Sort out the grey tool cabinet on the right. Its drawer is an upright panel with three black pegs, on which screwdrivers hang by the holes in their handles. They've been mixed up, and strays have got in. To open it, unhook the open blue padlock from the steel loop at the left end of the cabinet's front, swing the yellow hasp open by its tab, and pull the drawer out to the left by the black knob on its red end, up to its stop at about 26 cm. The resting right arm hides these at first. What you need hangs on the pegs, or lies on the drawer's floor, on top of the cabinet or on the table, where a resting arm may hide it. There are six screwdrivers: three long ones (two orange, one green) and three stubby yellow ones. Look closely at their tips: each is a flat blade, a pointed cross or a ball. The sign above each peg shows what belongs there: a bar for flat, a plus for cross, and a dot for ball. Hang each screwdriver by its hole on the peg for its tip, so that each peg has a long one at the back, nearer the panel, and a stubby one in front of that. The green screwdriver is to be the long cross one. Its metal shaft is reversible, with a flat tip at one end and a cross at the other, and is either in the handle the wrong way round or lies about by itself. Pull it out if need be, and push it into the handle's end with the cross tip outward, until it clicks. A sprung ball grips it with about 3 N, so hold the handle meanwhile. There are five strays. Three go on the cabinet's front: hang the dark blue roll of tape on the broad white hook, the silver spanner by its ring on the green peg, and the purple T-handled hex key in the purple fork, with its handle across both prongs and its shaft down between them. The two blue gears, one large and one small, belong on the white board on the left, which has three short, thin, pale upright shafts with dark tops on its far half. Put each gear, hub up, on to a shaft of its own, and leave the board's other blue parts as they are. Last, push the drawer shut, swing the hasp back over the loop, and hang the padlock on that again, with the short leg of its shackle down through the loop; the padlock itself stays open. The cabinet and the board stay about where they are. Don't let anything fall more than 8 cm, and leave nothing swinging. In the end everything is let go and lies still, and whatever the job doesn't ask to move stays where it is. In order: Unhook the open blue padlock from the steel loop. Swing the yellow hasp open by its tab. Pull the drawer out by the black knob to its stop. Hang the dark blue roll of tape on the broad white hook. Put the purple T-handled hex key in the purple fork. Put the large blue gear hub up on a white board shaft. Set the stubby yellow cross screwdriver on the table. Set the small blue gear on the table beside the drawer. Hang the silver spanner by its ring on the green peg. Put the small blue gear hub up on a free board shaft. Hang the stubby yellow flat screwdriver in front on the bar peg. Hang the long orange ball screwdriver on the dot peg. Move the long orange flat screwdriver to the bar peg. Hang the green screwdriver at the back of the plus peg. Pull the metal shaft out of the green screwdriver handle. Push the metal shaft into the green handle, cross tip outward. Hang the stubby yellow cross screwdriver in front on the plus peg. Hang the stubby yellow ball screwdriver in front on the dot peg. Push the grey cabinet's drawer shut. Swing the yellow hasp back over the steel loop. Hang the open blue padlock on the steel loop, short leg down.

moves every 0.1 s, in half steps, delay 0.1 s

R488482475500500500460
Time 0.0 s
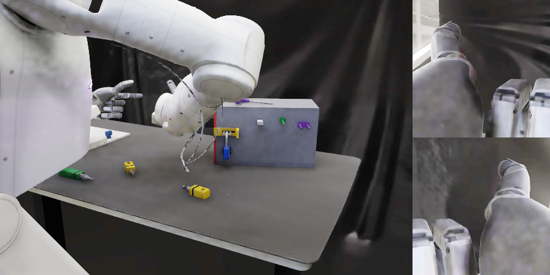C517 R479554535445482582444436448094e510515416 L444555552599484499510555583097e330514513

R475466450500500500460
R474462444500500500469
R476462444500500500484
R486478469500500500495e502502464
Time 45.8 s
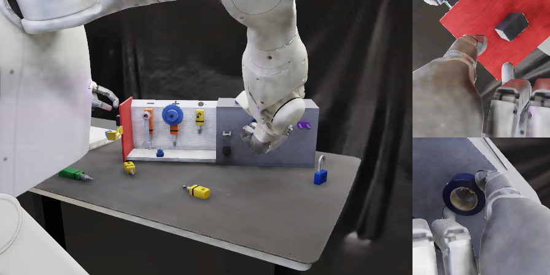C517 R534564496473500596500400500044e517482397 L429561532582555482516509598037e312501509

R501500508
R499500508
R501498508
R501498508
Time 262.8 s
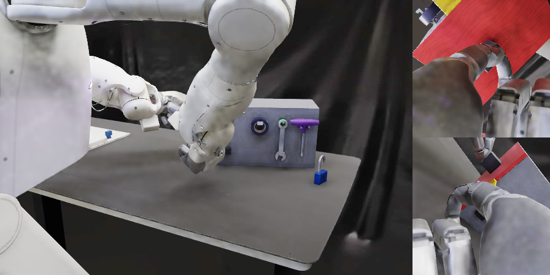C517 R496574489468499595499400499000e516494387 L498572527577561484515507599000e378515511

L494496498
L486492499
L474468504
L464446506e464450536
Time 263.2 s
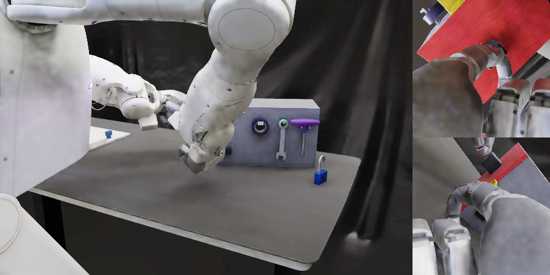C517 R496574489468499595499400499000e516494387 L495569526577561483516508598000e375512513

L453430509e453436539
L449422509
L445420516
L443420518
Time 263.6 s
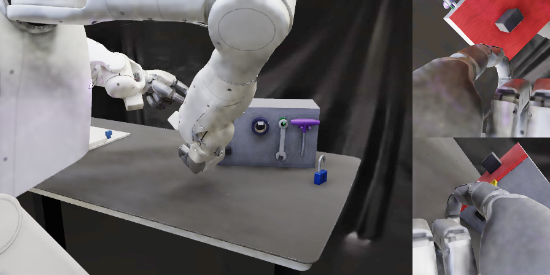C517 R496574489468499595499400499000e516494387 L485553527577561483516507598000e364499520

L443420520
L441418518e439424512
L467454514e470446506
L493486508
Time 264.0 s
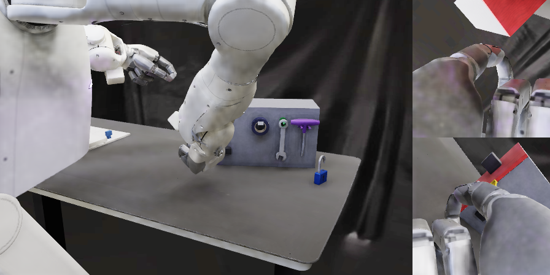C517 R496574489468499595499400499000e516494388 L474538530578561484516507599000e353489523

hold
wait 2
R499498512
R496498524
R496498528
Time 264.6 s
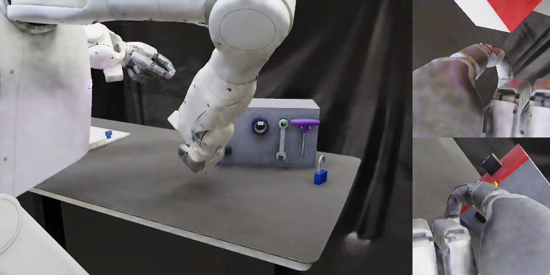C517 R495573491467499595499400499000e516494389 L474538530577561483516507599000e353488523

R496500526
R503500522
R509500519
R514500507
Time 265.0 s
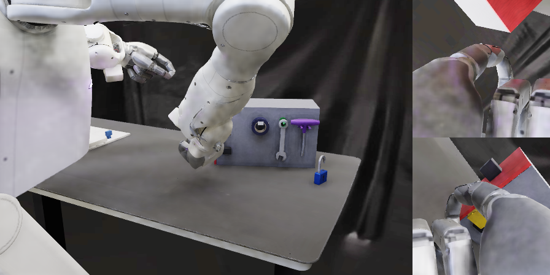C517 R496573497468499595499400499000e517494393 L474538530578561483516507599000e353488523

R514500495
R521502489
R525502488
R521500491
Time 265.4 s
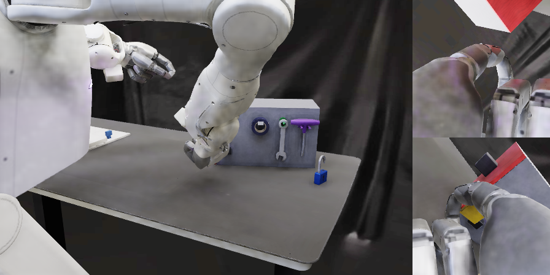C517 R499573496467499595499400499000e517494393 L474538530578561483516507599000e353488523

R522500493
R526500496
R522500495
R522500497500496500500
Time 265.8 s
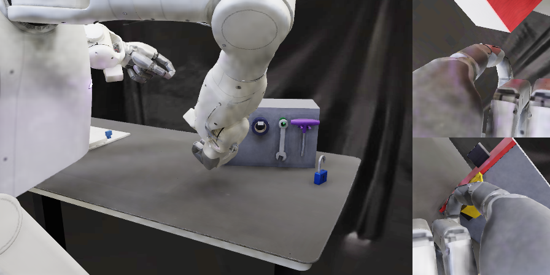C517 R504573494467499595499400499000e517493391 L474538530578561483516507599000e353488523

R526500500500494500500
R522500501500496500500
R520500503498492500500
R524500506498488500500
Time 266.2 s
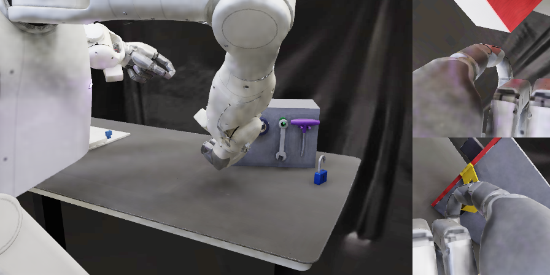C517 R509573494464500593499400499000e517493391 L474538530578561483516507599000e353488523

R520500505500490500500
R518500507500490500500
R521500511500488500500
R517500511500492500500
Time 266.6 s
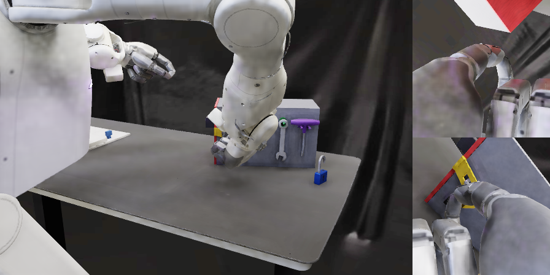C517 R514573496455500589499400500000e517493394 L474538530578561483516507599000e353488523

R515500513500492500500
R519500515500488500500
R515500513500490500500
R511500515500490500500
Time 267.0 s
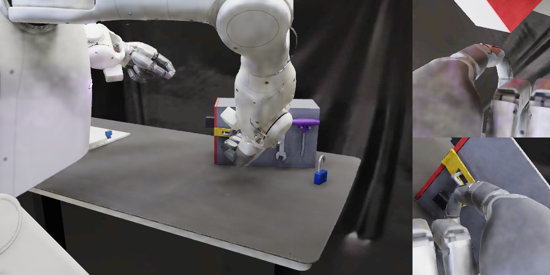C517 R518573499450500586499400499000e517493399 L474538530578561483516507599000e353488523

R513500517500490500500
R511500517500492500500
R509502513500492502500
R504502506
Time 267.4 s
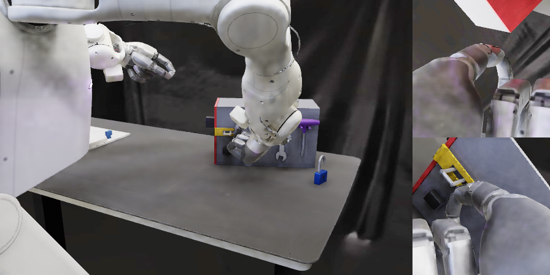C517 R520573502443500582500400499000e517494404 L474538530578561483516507599000e353488523

hold
R507496492
R511492487
R513494485
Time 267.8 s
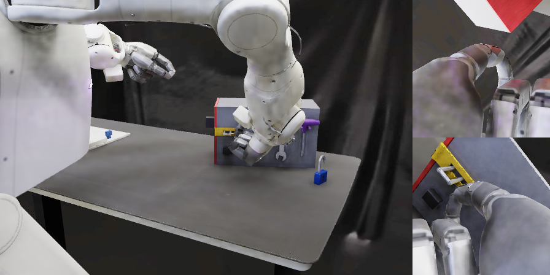C517 R521573502443499582500400499000e517494404 L474538530578561483516507599000e353488523

R522470467500500500534
R533444450500500500534
R524464469500502500519
R509492493
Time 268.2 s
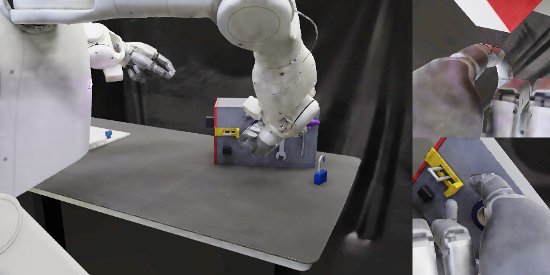C517 R526565494443499582500400499031e517491396 L474538530578561483516507599000e353488523

hold
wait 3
R500502500500502502500e500502498
R498502502501508510500e498506494
R500502502501518520500e499514488
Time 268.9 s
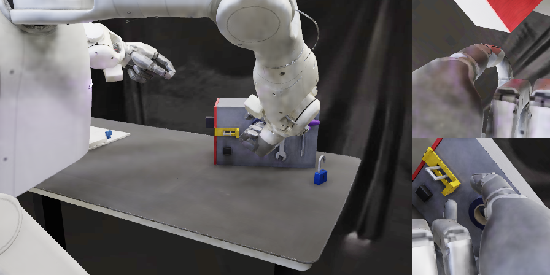C517 R526565495445497584503400498032e517492394 L474538530578561483516507599000e353488523

R502506502502528528500e497520482
R506508498502534536500e495522478
R512510493499538542500e494524476
R519512487499540544500e492522471
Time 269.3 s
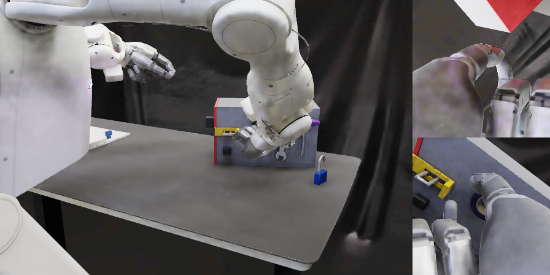C517 R528566495470485594529404494032e516496390 L474538530578561483516507599000e353488523

R525514480499542546500e492520469
R528514472497542548500e490514465
R528514468495540548500e490510465
R528514466495538546500e490506467
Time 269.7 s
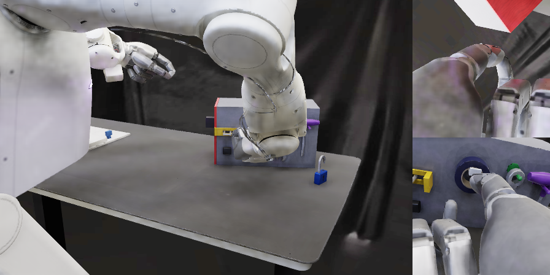C517 R533569490503482598554418483032e514499384 L474538530578561483516507599000e353488523

R524514464495532540500e492502471
R520510467496528534500e494498476
R516508473496522530500e495496482
R511506481497516522500e497496488
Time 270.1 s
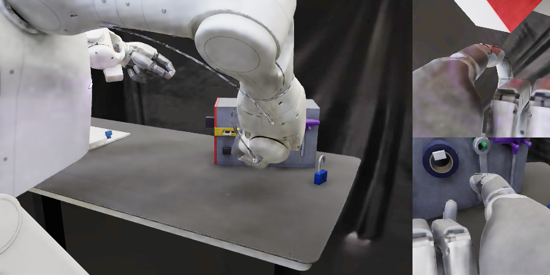C517 R538571483532491594572437469032e513499378 L474538530577561483516507599000e353488523

R507504488499508512500e497498492
R502502494e498500496
hold
hold
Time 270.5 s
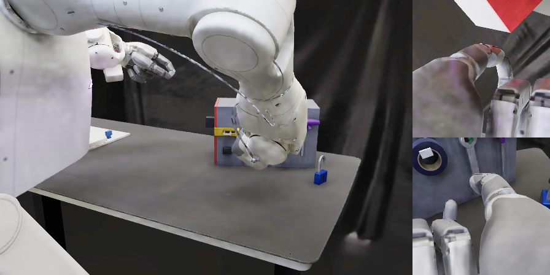C517 R539571482536493593574441467032e512499377 L474538530577561483516507599000e353488523

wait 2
R508504501498504502500e500502502
R528514498493512510500e502508506
R550528495491520521500e501516512
R565538492490528529500e501524518
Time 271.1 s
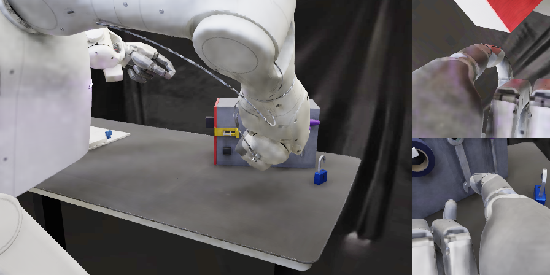C517 R543574481542498591575444464032e512500378 L474538530578561483516507599000e353488523

R569544488490534537500e499530520
R565548486491536546500e499532520
R557546482497534550500e497534522
R545540481503532552500e495534518
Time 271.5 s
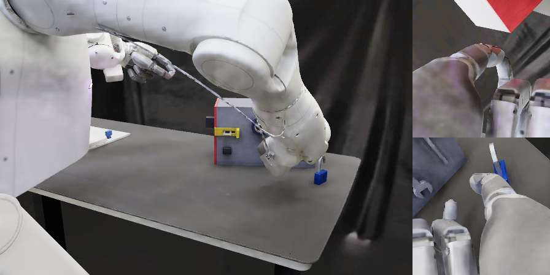C517 R558583478561520576577465447032e512506382 L474538530577561483516507599000e353488523

R535532482505530548500e493532516
R525524486507524541500e493528512
R517518489508518533500e493522510
R506510494507510518500e496514506
